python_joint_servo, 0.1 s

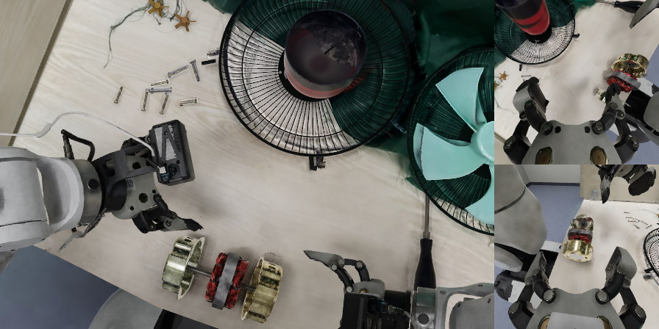R joints 15 -70 -89 -103 -30 4 -66, 209 -74 124, -18 95 -25, 98 18 -1, 115. L joints 102 -61 -80 -128 60 -34 -52, 310 111 140, 40 -63 -67, -85 -53 0, 112. Camera 236 4 926, 15 5 -99, 32 -95 0
right.servo_j([0.259, -1.225, -1.559, -1.806, -0.518, 0.065, -1.160])
right.gripper.move(0.115)
left.servo_j([1.774, -1.060, -1.403, -2.227, 1.049, -0.586, -0.909])
left.gripper.move(0.112)

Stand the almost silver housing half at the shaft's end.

finish()
